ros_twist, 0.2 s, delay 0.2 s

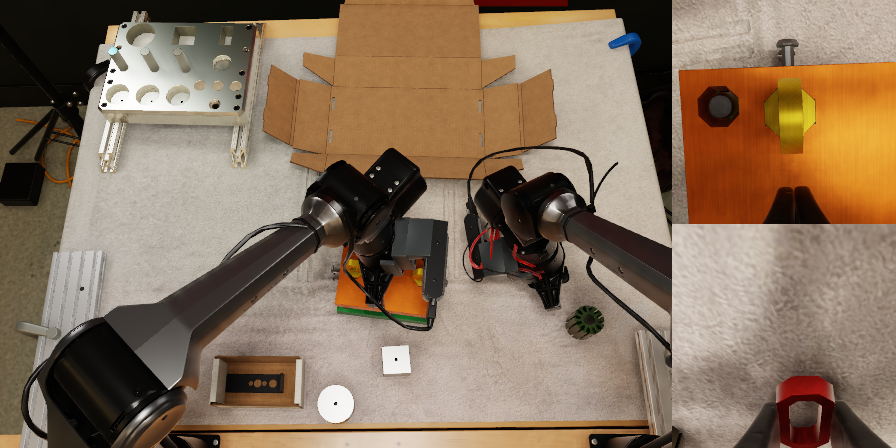R 266 -227 18, 3 -40 -91, 100 8 -1, 22. L 251 3 89, -4 -25 -97, -99 14 1, 0. Camera 11 33 853, 37 6 -93, 0 -100 -7

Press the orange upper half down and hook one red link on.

right_twist: {linear: {x: -0.013, y: 0.037, z: 0.018}, angular: {x: 0.58, y: -0.04, z: -0.07}}
right_gripper: {position: 0.000}
left_twist: {linear: {x: 0.000, y: 0.000, z: 0.000}, angular: {x: 0.00, y: 0.00, z: 0.00}}
left_gripper: {position: 0.000}
